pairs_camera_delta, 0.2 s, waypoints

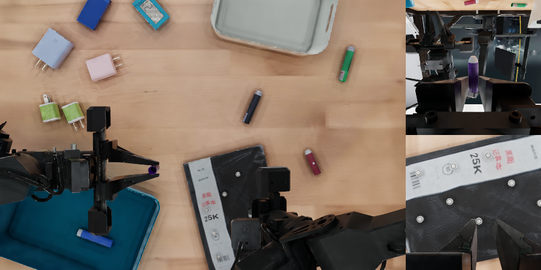R 86 141 804, -33 -2 94, -1 -100 -2, 16. L -76 51 704, 100 0 3, 0 -100 -5, 13. Camera 858, 1 4 -100

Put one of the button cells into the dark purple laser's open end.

R: position x=+2 y=+2 z=+3 rotation rx=+0.4 ry=+1.9 rz=+0.3 grip=-1 | L: position x=+0 y=+0 z=+0 rotation rx=+0.0 ry=-0.1 rz=-0.1 grip=-13
